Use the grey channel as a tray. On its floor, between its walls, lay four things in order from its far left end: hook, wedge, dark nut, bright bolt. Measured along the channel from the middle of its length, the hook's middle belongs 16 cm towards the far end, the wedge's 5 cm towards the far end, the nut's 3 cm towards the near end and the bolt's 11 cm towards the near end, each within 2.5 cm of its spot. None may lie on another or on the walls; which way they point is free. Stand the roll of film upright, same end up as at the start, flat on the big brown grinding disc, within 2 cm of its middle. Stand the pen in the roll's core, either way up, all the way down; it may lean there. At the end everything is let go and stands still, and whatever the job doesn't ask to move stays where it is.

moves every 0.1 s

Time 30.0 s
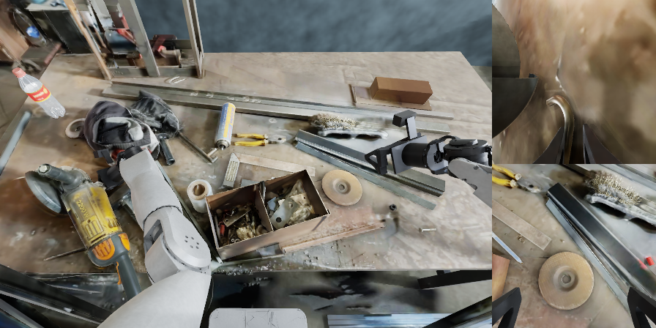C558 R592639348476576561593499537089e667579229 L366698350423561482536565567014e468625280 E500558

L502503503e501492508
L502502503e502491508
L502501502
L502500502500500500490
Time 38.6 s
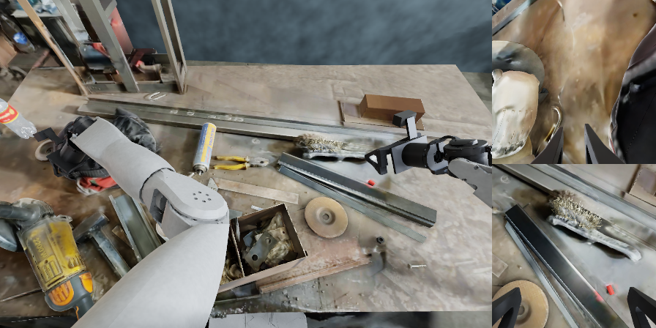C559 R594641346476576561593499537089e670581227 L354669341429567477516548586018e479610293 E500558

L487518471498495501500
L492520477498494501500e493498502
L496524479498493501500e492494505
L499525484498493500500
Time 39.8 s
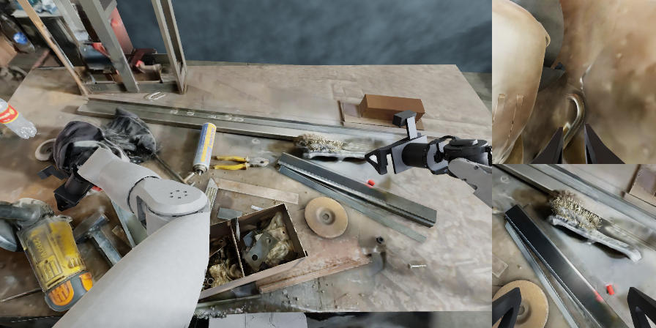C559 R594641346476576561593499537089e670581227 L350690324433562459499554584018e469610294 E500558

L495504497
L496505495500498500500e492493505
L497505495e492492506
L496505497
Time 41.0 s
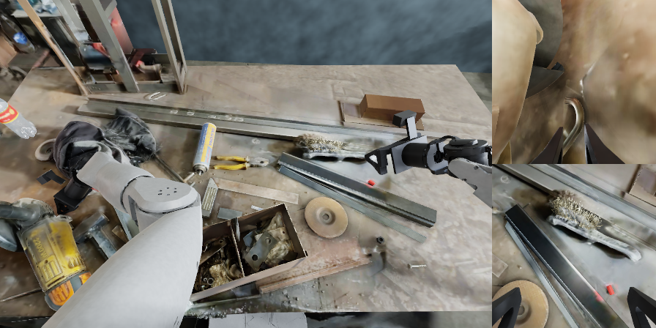C559 R594641346476576561593499537089e670581227 L348694321434562458497554584018e465609295 E500558

hold
hold
hold
hold
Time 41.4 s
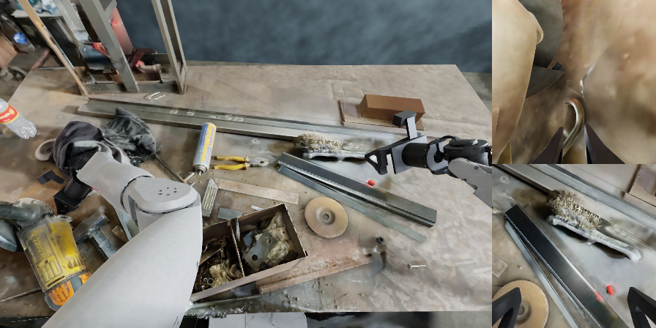C559 R594641346476576561593499537089e670581227 L348694321434562458497554584018e465609295 E500558

hold
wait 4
L494504498
L487508497
L484509494
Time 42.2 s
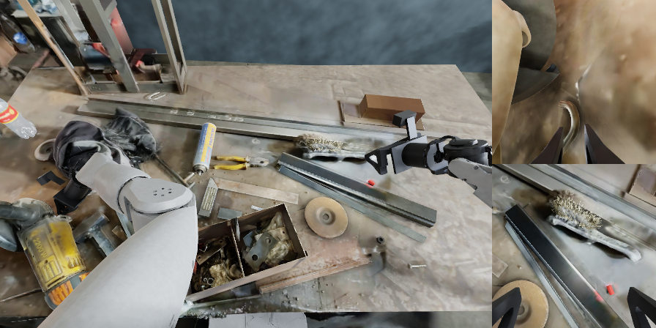C559 R594641346476576561593499537089e670581227 L345696321434563458497554584018e462610295 E500558

L485507492
L493506493
L500507496
L502506496
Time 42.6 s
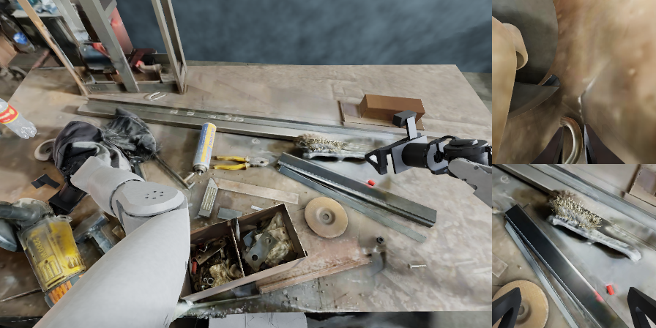C559 R594641346476576561593499537089e670581227 L342698320434562458496553585018e458611294 E500558

L502507495
L502507494
L502507494
L503507494
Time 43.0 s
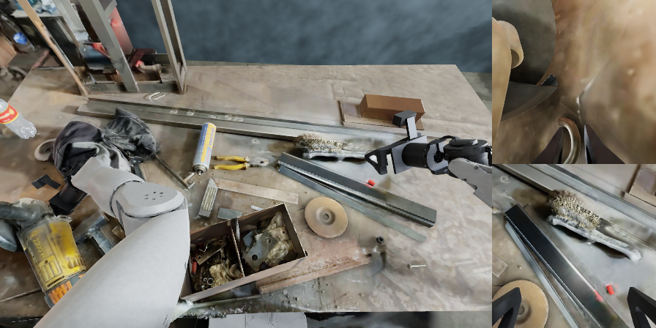C559 R594641346476576561593499537089e670581227 L342698320433562459496553585018e458611293 E500558

L503507494
L503507495
L503508497
L503508498500500499494
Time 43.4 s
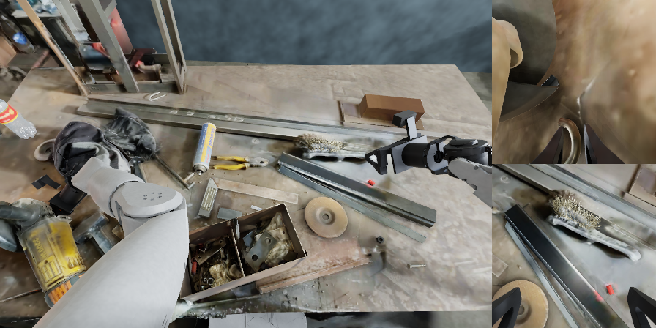C559 R593640345477576561593499536089e667580225 L340698322432561459496553585017e456610294 E500558

L503508499500500498494
L504508499500500498494
L504507499
L505506499500500498489
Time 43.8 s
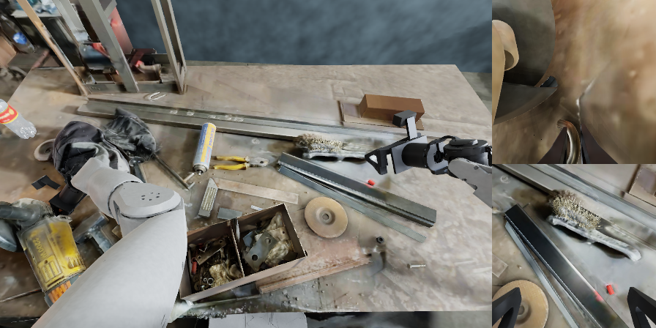C559 R593640345477576561593499536089e667580225 L339698321433561458496554584009e455611294 E500558

L505506499500501498490
L505507500500501498494
L505507500
L508498502
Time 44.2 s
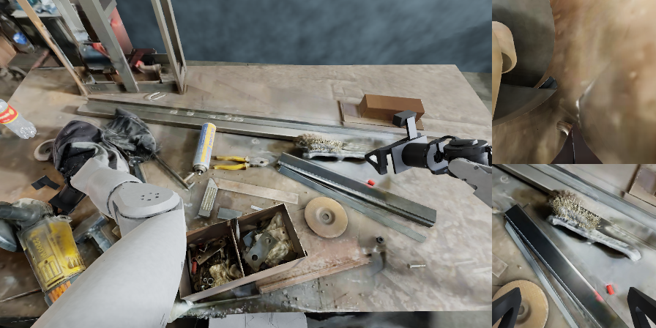C559 R593640345477576561593499536089e667580225 L339699321433561458496553584000e455610294 E500558

L511489504
L515484507
L516480513
L512479514
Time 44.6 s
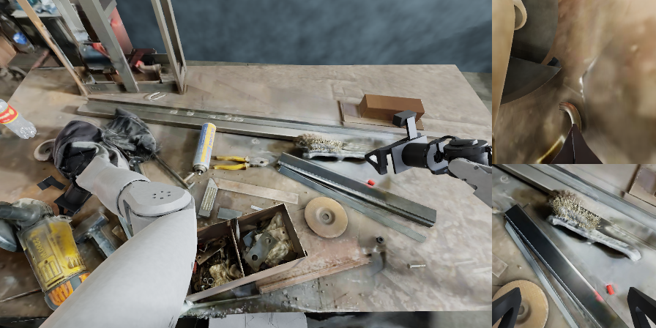C559 R593640345477576561593499536089e667580225 L346698321435563458498554584000e460610294 E500558

L508479513
L503484509
L500489505
L498491503
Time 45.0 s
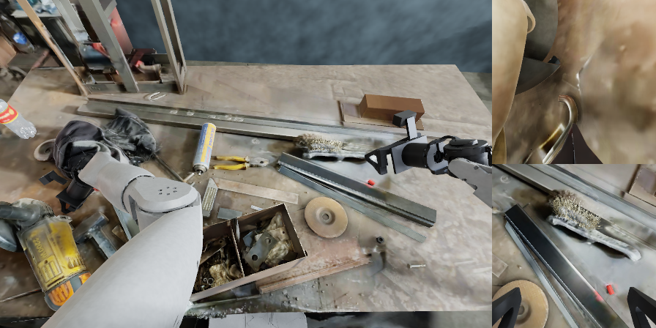C559 R593640345477576561593499536089e667580225 L348695324435563458498554584000e463608296 E500558

L497491503
L498493502
L499495502
L499496501
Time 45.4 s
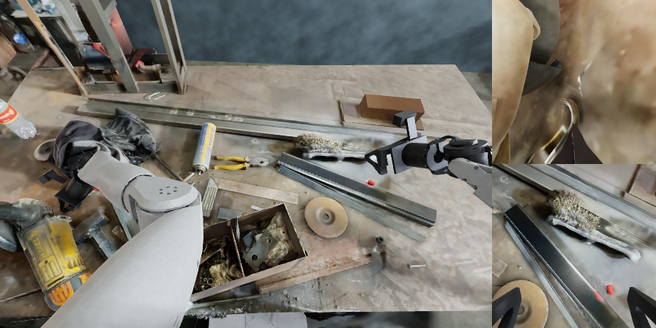C559 R593640345477576561593499536089e667580225 L347694324434562458498554584000e463608296 E500558

L500498501
L500498501
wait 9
L499499500504497502521
L498499500508494504521
